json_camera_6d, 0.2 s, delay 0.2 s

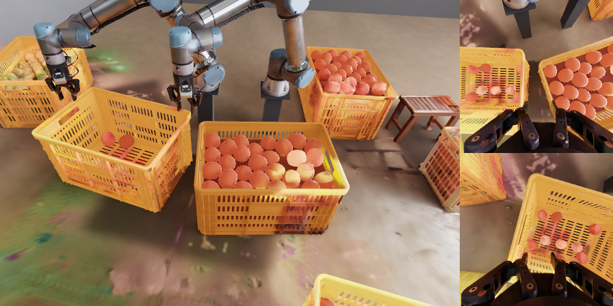R -738 -250 1328, -5 77 64, 100 9 -2, 56. L -177 -177 1184, -4 72 69, 95 24 -20, 55. Camera 1199, 3 -71 -70
{"right": {"position": [-0.738, -0.250, 1.328], "rotation": [0.068, -0.637, 0.768, 0.996, 0.086, -0.018], "gripper": 0.056}, "left": {"position": [-0.177, -0.177, 1.184], "rotation": [0.313, -0.651, 0.691, 0.949, 0.243, -0.201], "gripper": 0.055}}

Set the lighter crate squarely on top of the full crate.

{"right": {"position": [-0.808, -0.298, 1.359], "rotation": [0.327, -0.562, 0.760, 0.942, 0.256, -0.216], "gripper": 0.056}, "left": {"position": [-0.263, -0.155, 1.231], "rotation": [0.329, -0.656, 0.679, 0.944, 0.252, -0.214], "gripper": 0.056}}
